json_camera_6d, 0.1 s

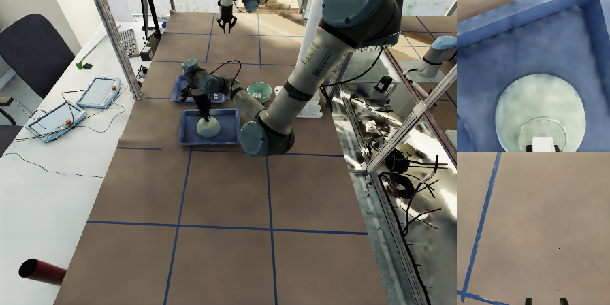R -12 -836 1626, 0 59 81, 98 -17 13, 30. L -114 -185 1260, 17 62 76, 31 -77 56, 22. Camera 999, 0 -59 -81
{"right": {"position": [-0.012, -0.836, 1.626], "rotation": [-0.215, -0.790, 0.575, 0.977, -0.174, 0.126], "gripper": 0.030}, "left": {"position": [-0.114, -0.185, 1.260], "rotation": [-0.936, -0.140, 0.323, 0.308, -0.770, 0.559], "gripper": 0.022}}

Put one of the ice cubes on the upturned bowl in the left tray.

{"right": {"position": [-0.012, -0.836, 1.626], "rotation": [-0.215, -0.790, 0.574, 0.977, -0.175, 0.126], "gripper": 0.030}, "left": {"position": [-0.113, -0.182, 1.266], "rotation": [-0.936, -0.140, 0.323, 0.309, -0.769, 0.560], "gripper": 0.000}}
